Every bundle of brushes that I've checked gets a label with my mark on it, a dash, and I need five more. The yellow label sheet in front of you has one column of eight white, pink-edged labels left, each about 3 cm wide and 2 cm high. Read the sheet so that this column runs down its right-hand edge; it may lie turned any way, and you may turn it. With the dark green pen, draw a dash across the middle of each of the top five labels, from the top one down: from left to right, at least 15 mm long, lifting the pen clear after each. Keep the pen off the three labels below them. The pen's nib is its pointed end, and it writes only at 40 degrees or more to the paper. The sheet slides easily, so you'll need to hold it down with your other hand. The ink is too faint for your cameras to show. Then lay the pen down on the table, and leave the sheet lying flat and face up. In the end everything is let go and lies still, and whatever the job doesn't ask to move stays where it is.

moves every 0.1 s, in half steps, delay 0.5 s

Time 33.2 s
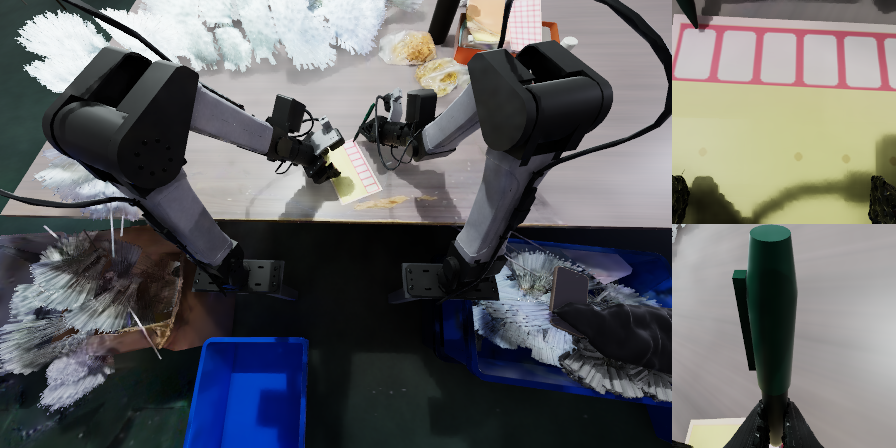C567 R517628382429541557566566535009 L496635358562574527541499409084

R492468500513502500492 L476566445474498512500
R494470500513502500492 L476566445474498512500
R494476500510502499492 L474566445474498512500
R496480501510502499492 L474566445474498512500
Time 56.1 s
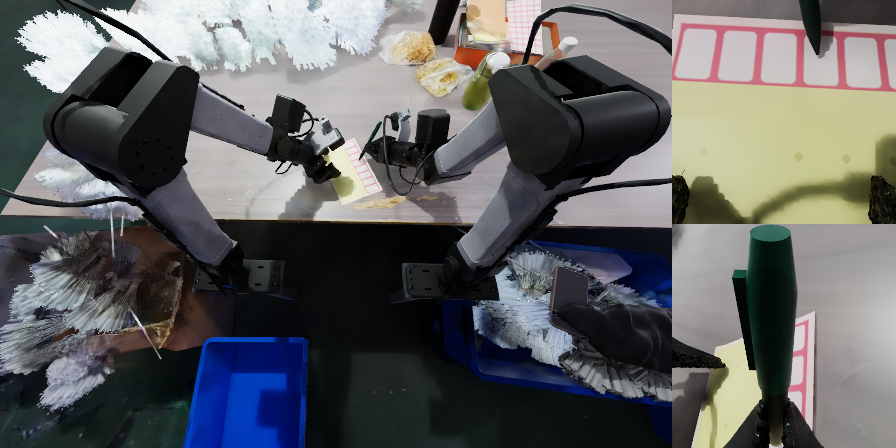C567 R519629364428543555566566535009 L496635358562573527541499409084

R488474508513498502492 L476566443474498512500
R488476508513498502492 L476566443474498512500
R488476508513498502492 L474566443474498512500
R488476508513498502492 L474566443474498512500
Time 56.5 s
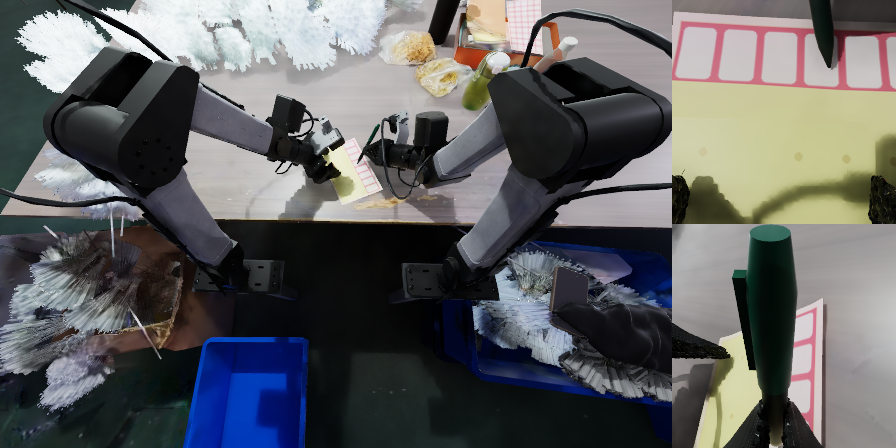C567 R519629364428543555567565535009 L496635358562573527541499409084

R488476508513498502492 L476566443474498512500
R488476508513498502492 L474566443474498512500
R488476508513498502492 L474566443474498512500
R488476510511498503492 L474566443474498512500
R492480509509500503492 L474566443475498514500
R500482513509502503492 L474566443475498514500
R502484512507502502492 L474566443474498512500
R502490508 L476566443474498512500
R504496505 L476566443474498512500
R504496505 L474566443474498512500
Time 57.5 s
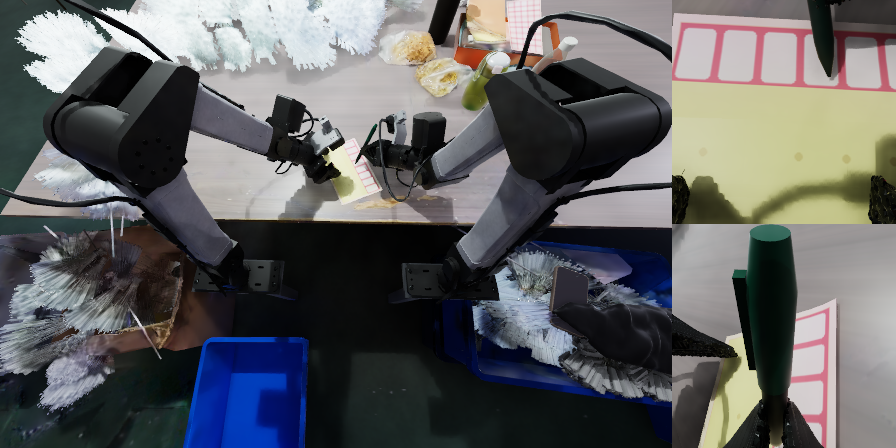C567 R517628363427542555566565538009 L496635358562573527541499409084

R504496505 L474566443474498512500
R503496503 L476566443474498512500
R501496504 L474566443474498512500
R501498502 L474566443474498512500
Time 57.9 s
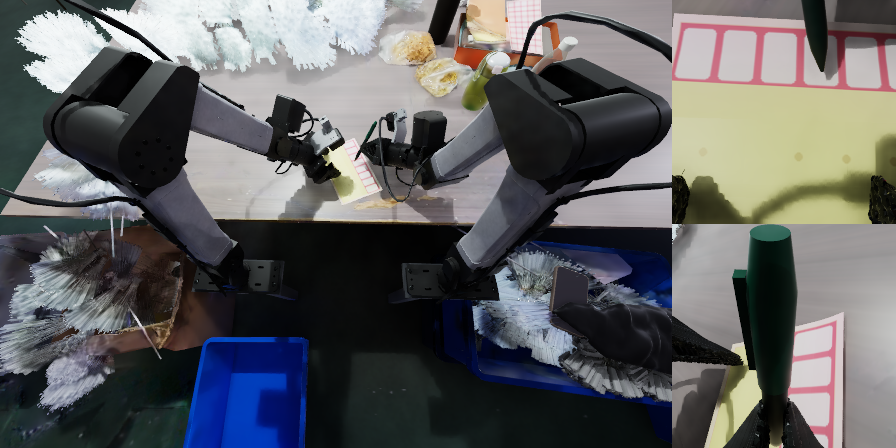C567 R517627364427540556566564540009 L496635358562573527540499409084

R501496504 L474566443474498512500
R501496502 L474566443475498514500
L474566443475498514500
L474566443474498512500
L476566443474498512500
L476566443474498512500
L474566443474498512500
L474566443474498512500
L474566443474498512500
R501500502 L474566443474498512500
R501504502498502501492 L474566443475498514500
R500506500 L474566443475498514500
R502510499 L474566443474498512500
R501512497497500499492 L476566443474498512500
R501514497 L476566443474498512500
R501518497496500499492 L474566443474498512500
R501520496494500500492 L474566443474498512500
R501520496 L474566443474498512500
R501520496 L474566443474498512500
R501520496 L474566443475498514500
R501520496 L474566443475498514500
R501518496 L474566443474498512500
R501514497 L476566443474498512500
R500506500 L476566443474498512500
L474566443474498512500
L474566443474498512500
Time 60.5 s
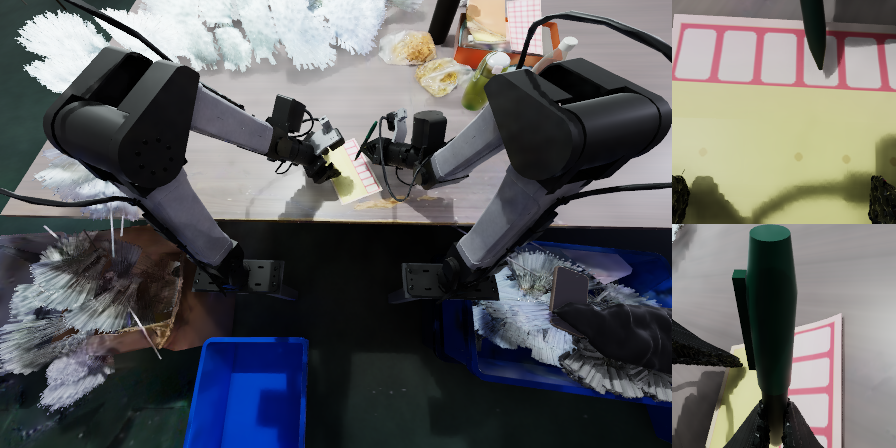C567 R517627364428540556566565539009 L496635358562573527540499409084

L474566443474498512500
L474566443474498512500
L474566443475498514500
L474566443475498514500
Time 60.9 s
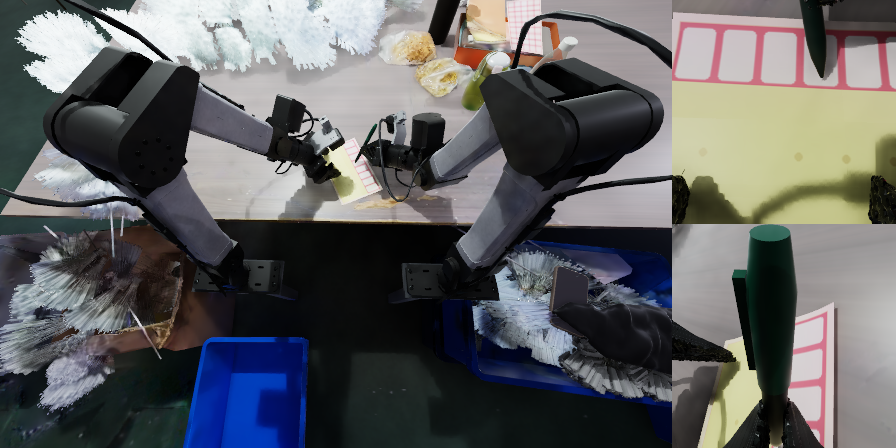C567 R517629364428541556566565538009 L496635358562573527540499409084

L474566443474498512500
L476566443474498512500
L476566443474498512500
L474566443474498512500
L474566443474498512500
L476566443474498512500
L474566443474498512500
L474566443474498512500
L474566443475498514500
L474566443475498514500
L474566443474498512500
L474566443474498512500
L476566443474498512500
L474566443474498512500
L474566443474498512500
L474566443474498512500
L474566443475498514500
L474566443475498514500
L474566443474498512500
L476566443474498512500
L476566443474498512500
L474566443474498512500
L474566443474498512500
L474566443474498512500
L474566443474498512500
L474566443475498514500
L474566443475498514500
L474566443474498512500
L476566443474498512500
L476566443474498512500
L474566443474498512500
L474566443474498512500
L474566443474498512500
L474566443474498512500
L474566443475498514500
R507502502 L474566443475498514500
R514502504500502500492 L474566443474498512500
R521502506498504501492 L476566443474498512500
R523502507497506499492 L476566443474498512500
R521504506497506499492 L474566443474498512500
R521504506499506498492 L474566443474498512500
R523502507499506498492 L474566443474498512500
R518504505 L474566443474498512500
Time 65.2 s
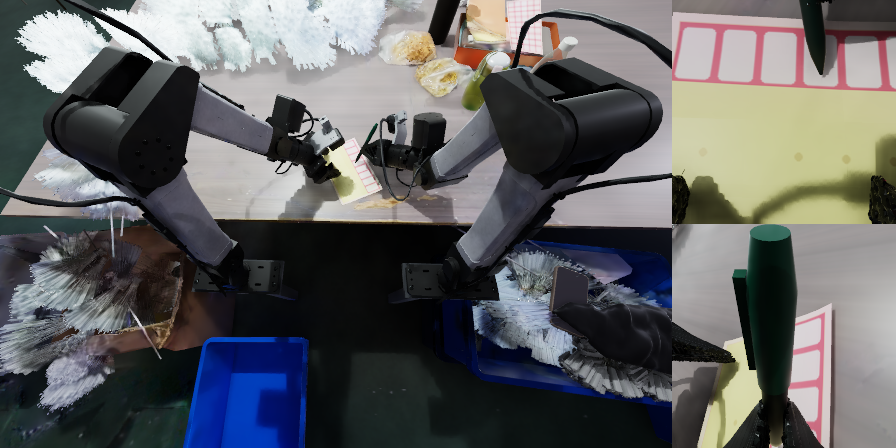C567 R518629364428541556566566537009 L496635358562573527540499409084

R515504502 L474566443475498514500
R511502501499504498492 L474566443475498514500
R509502501 L474566443474498512500
R506502500 L476566443474498512500
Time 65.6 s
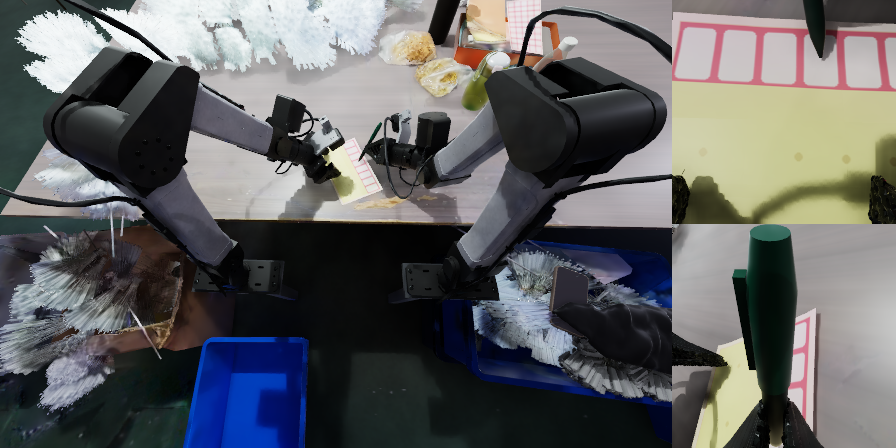C567 R521629365429541557566566535009 L496635358562573527540499409084

R506502500 L476566443474498512500
R506502500 L474566443474498512500
R506502500 L474566443474498512500
R504502501 L476566443474498512500
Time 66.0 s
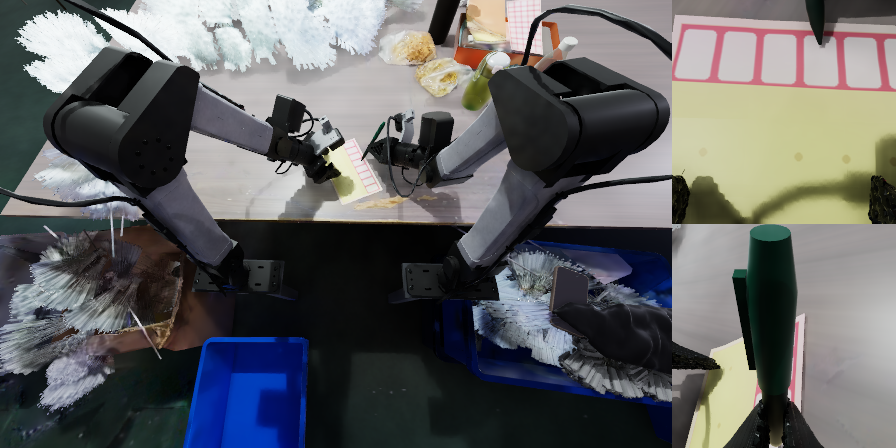C567 R522629366429541558567566535009 L496635358562573527540499409084

R504502499 L474566443475498514500
L474566443475498514500
L474566443474498512500
L474566443474498512500
R501480502504500501492 L476566443474498512500
R500460506511500503492 L476566443474498512500
R500448508516500503492 L474566443474498512500
R499438509520500502492 L474566443474498512500
R489446493518496503492 L474566443474498512500
R482458476515494502492 L474566443475498514500
R478476463511490501492 L474566443475498514500
R475482462509490501492 L474566443474498512500
R474478470511490501492 L474566443474498512500
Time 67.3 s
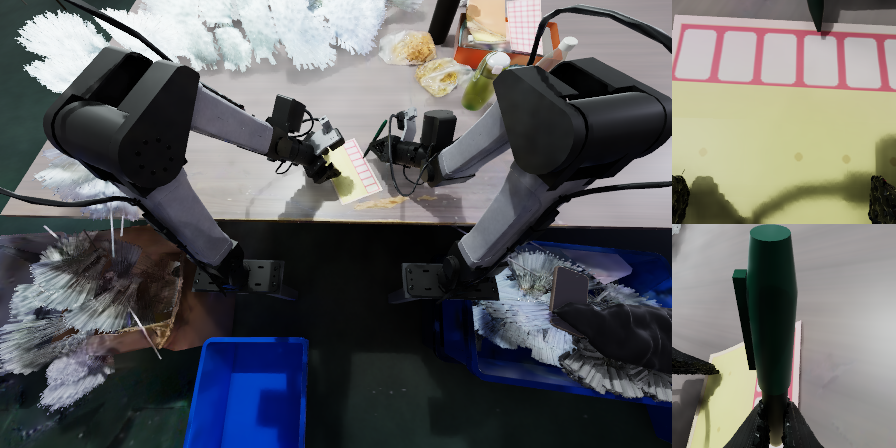C567 R523626367430540560567565535009 L496635358562573527540499409084

R477478480509492503492 L476566443474498512500
R480480490509492503492 L474566443474498512500
R482484491509494503492 L474566443474498512500
R482486491509494501492 L474566443474498512500
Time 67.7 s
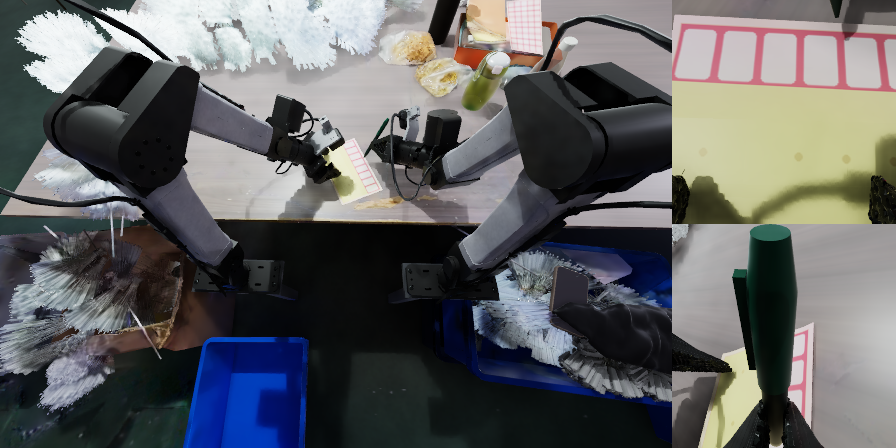C567 R523625363430540560568564536009 L496635358562573527540499409084

R482490491507494502492 L474566443475498514500
R486492494505494503492 L474566443475498514500
R486496494505494503492 L474566443474498512500
R486494494505494503492 L474566443474498512500
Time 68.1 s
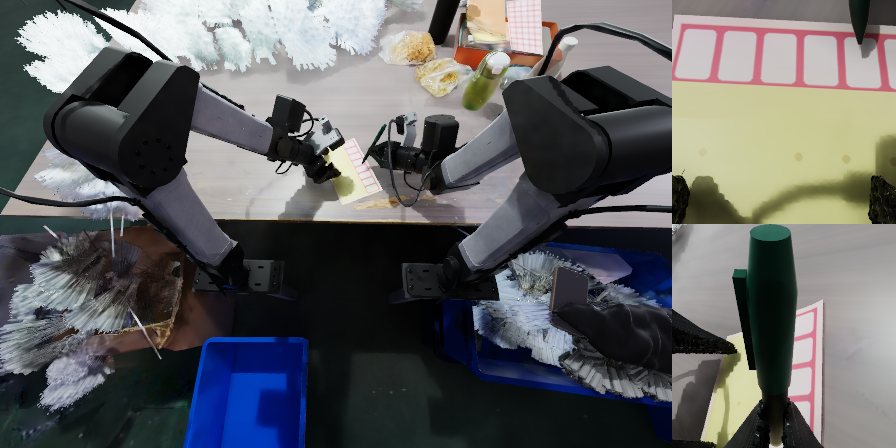C567 R522626361430541558567564537009 L496635358562573527540499409084

R486494496505494503492 L474566443474498512500
R486492496505494503492 L474566443474498512500
R486492496505494503492 L474566443474498512500
R486492496505494503492 L474566443475498514500
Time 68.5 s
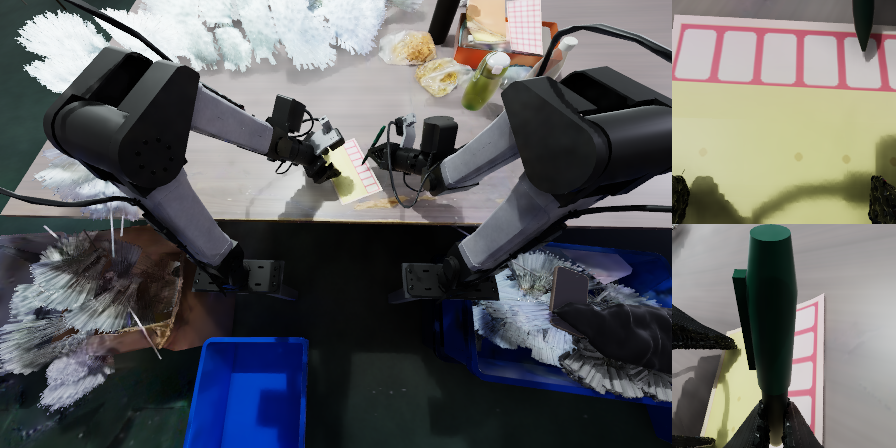C567 R522627360429541558567564537009 L496635358562573527540499409084

R486492496505494503492 L474566443475498514500
R486492496505496503492 L474566443474498512500
R489492497505496503492 L476566443474498512500
R493492498505498503492 L476566443474498512500
R497494499 L474566443474498512500
R497496499 L474566443474498512500
L474566443474498512500
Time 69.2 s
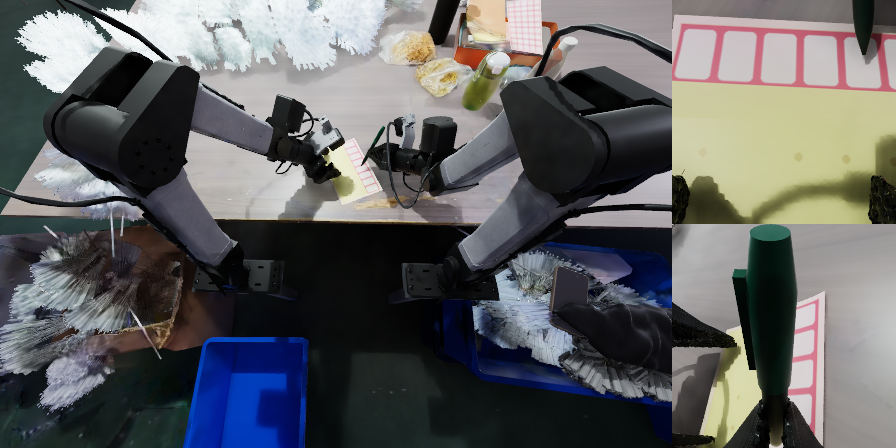C567 R521627360429541557567564538009 L496635358562573527540499409084

L474566443475498514500
L474566443475498514500
L474566443474498512500
L476566443474498512500
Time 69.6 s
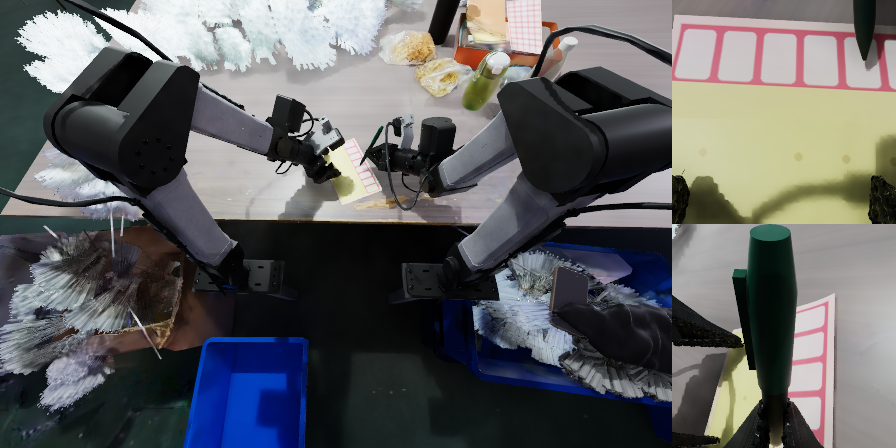C567 R520626359428539558567563540009 L496635358563573527540499409084

R499504498 L476566443474498512500
R499508496496498501492 L474566443474498512500
R497510497 L474566443474498512500
R497508497496498499492 L474566443474498512500
R497506497 L474566443475498514500
R497506497 L474566443475498514500
R497508499496500499492 L474566443474498512500
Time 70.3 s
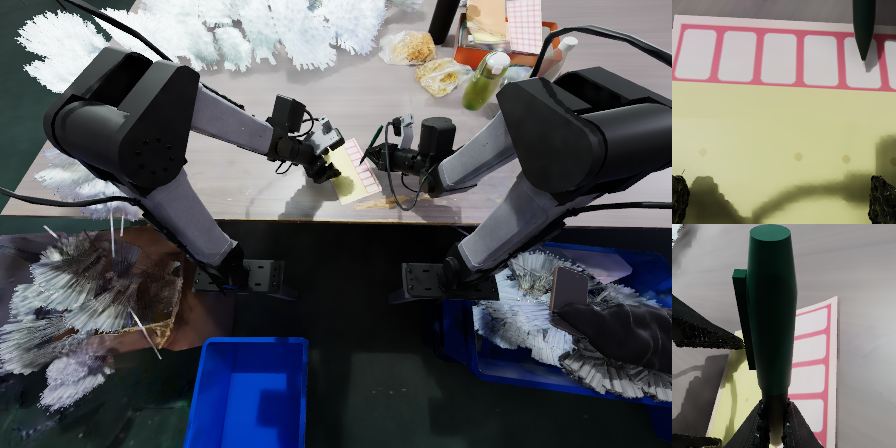C567 R520626359428539557566563540009 L496635358563573527540499409084

R499512498 L476566443474498512500
R500508500 L476566443474498512500
R502504499 L474566443474498512500
R503502501 L474566443474498512500
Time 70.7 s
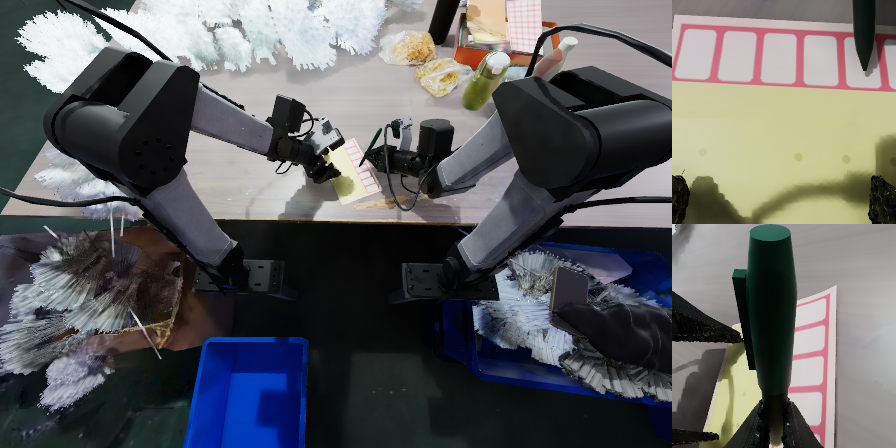C567 R519628359428540556566564539009 L496635358563573527540499409084

L474566443474498512500
L474566443475498514500
L474566443475498514500
L474566443474498512500
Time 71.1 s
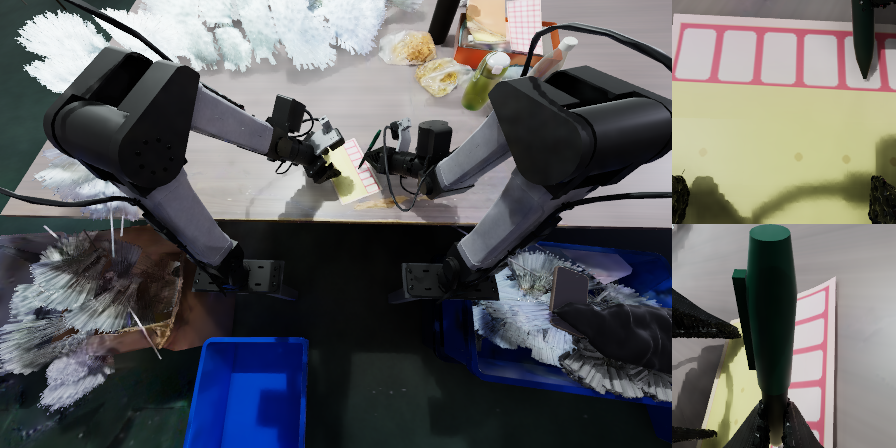C567 R519629358428541555566565538009 L496635358563573527540499409084

L474566443474498512500
R509504503 L474566443474498512500
R516504505498504501492 L474566443474498512500
R521504506 L474566443475498514500
R523504507496506501492 L474566443475498514500
R524506509496506501492 L474566443474498512500
R521506508496506499492 L476566443474498512500
R523506507496506499492 L476566443474498512500
R519506507496506499492 L474566443474498512500
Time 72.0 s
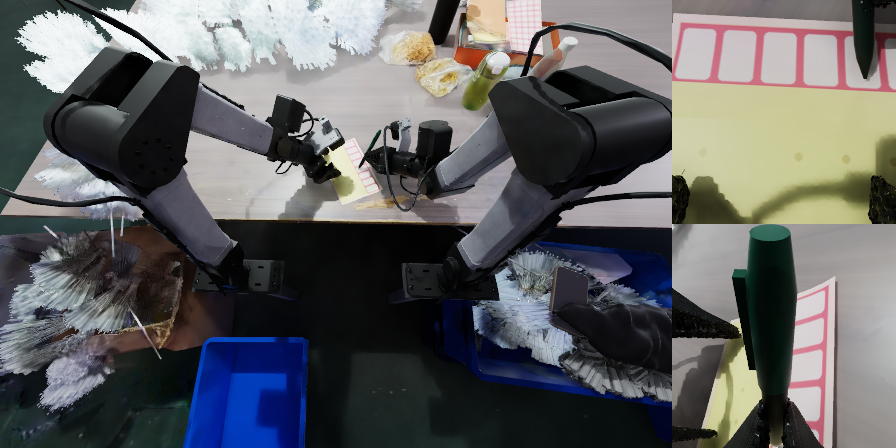C567 R520629359427541556566565538009 L496635358563573527540499409084

R518506505496504499492 L474566443474498512500
R514506504 L474566443474498512500
R513506502 L474566443475498514500
R509506501 L474566443475498514500
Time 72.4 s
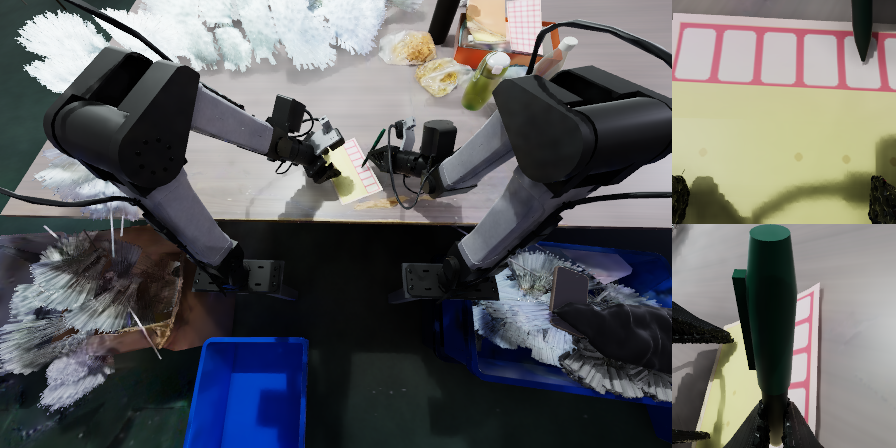C567 R522629360429540557566565536009 L496635358563573527540499409084

R507506502 L474566443474498512500
R507506502 L474566443474498512500
R507504502 L476566443474498512500
R505504503 L474566443474498512500
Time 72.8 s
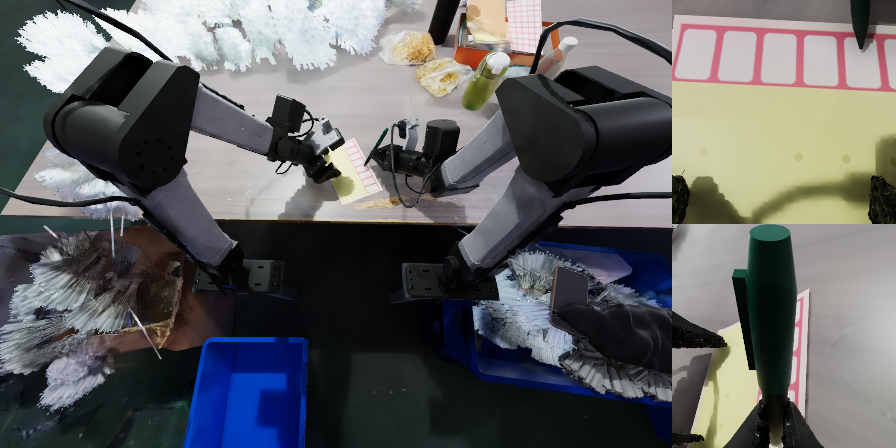C567 R524629360429541558567566535009 L496635358563573527540499409084

R505504503 L474566443474498512500
R503502503 L474566443475498514500
L474566443475498514500
L474566443474498512500
L474566443474498512500
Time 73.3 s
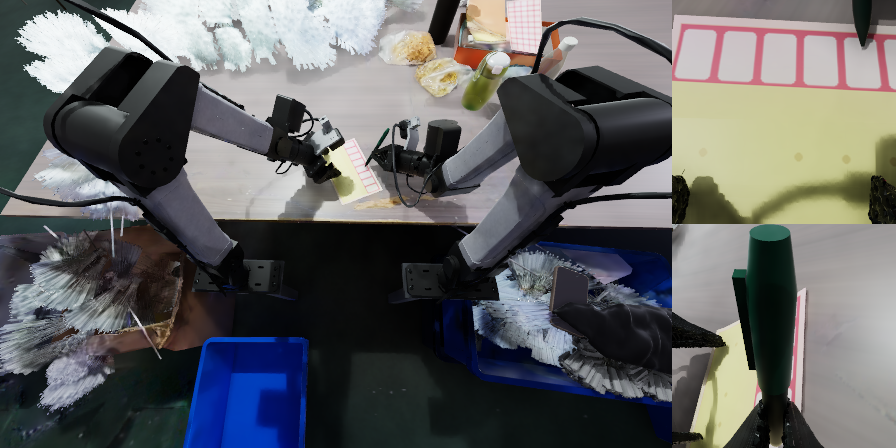C567 R525629360429541558566566534009 L496635358563573527540499409084

L476566443474498512500
L474566443474498512500
R505502503502504499492 L474566443475498514500
R508500504 L474566443475498514500
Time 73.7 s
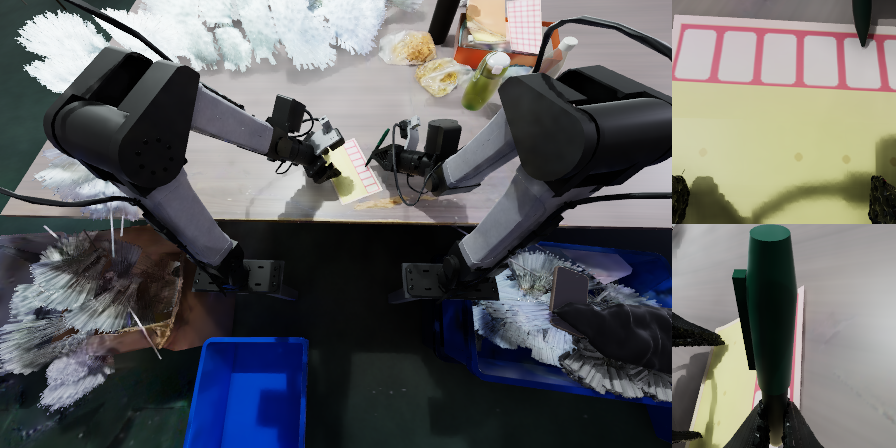C567 R525629360429541557566567534009 L496635358563573527540499409084

R506480506508504500492 L474566443474498512500
R505460511515504502492 L473566441474498512500
R504448511518504503492 L474566443474498512500
R502436512522502504492 L474566443474498512500
R505444511504506499492 L484548455482500508500
R513456508486512496492 L494530468488502502500
R519468509470516492492 L503514482497502497500
R524480509462518491492 L513496496503504491500
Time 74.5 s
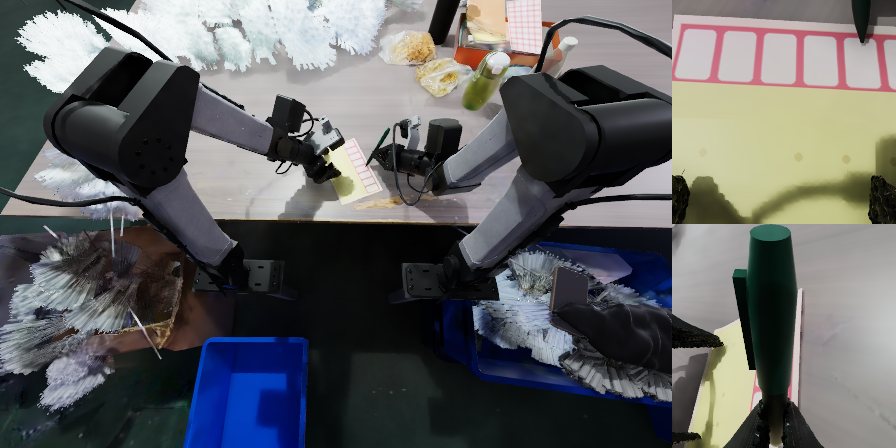C567 R526627361430540559567565535009 L496635358563573527540499409084

R526498502453520490492 L510486493501504491500
R528508495446522490492 L510476493502504493500
R527508492446522490492 L510458493502504493500
R529504491447522491492 L510442493502504493500
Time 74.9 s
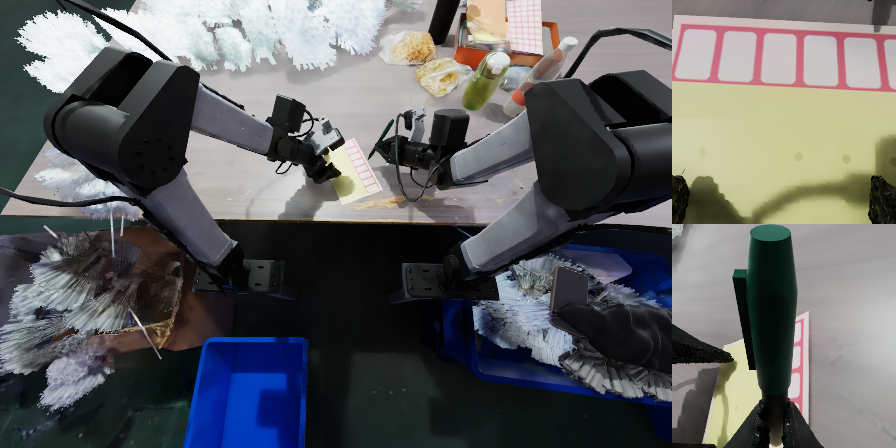C567 R527621363433543560570565531009 L496635358563573527540499409084

R527502494450522493492 L505416488504504492500
R527508492450524493492 L499394490507504489500
R519514488458518494492 L500408492507504489500
R519524486456518493492 L485420479505504490500
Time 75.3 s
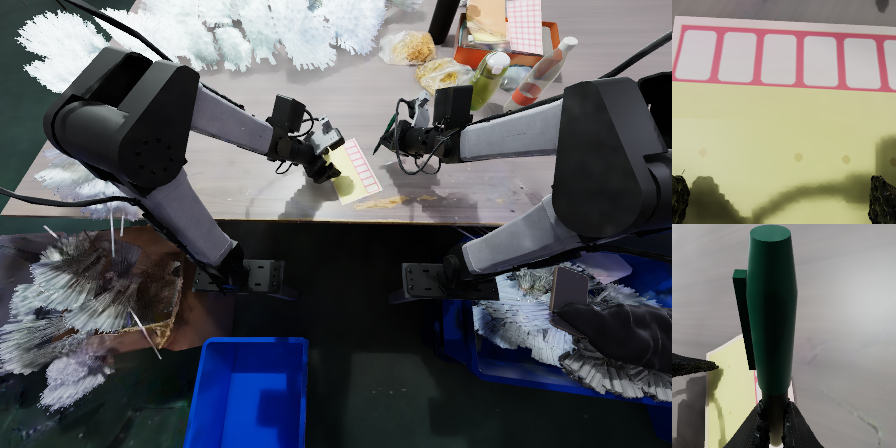C567 R531621365442561554576564510009 L496635358562574526540499409084

R519524488456520493492 L474432462503506491500
R515516495465518494492 L475442462503506491500
R517514495462520493492 L473450454503508491500
R520516492456522493492 L470468444502510493500
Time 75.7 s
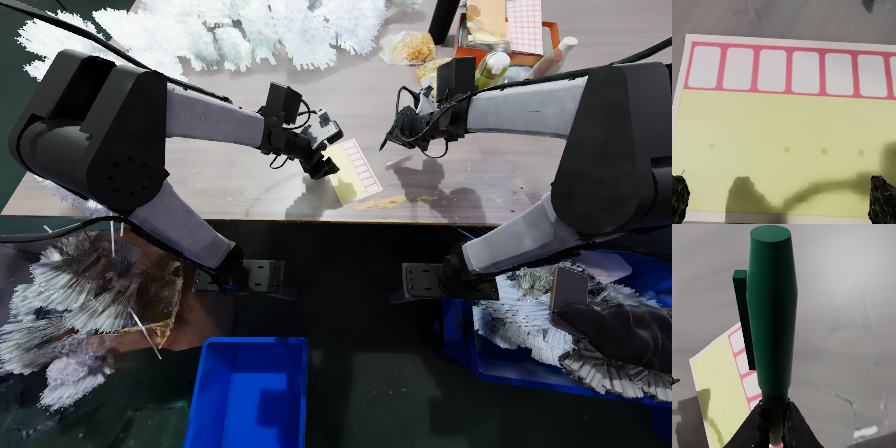C567 R535620366450574545579560491009 L494624357562573527541499409084

R522518495451524490492 L478482450500510494500
R522522491446526490492 L494488462502512493500
R522526485445526490492 L509494476501512491500
R521528481442526489492 L513496481501510491500
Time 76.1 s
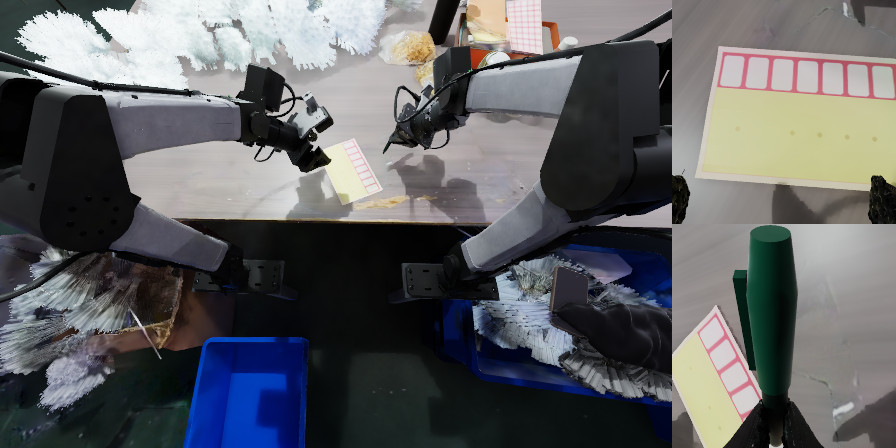C567 R537622365456583534581553476009 L489615354562573530543500410084

R522528476442526489492 L512494486503508491500
R519528473441526487492 L513494488505508490500
R516528470441526487492 L512492490506506492500
R513530469439528486492 L510488499508506493500
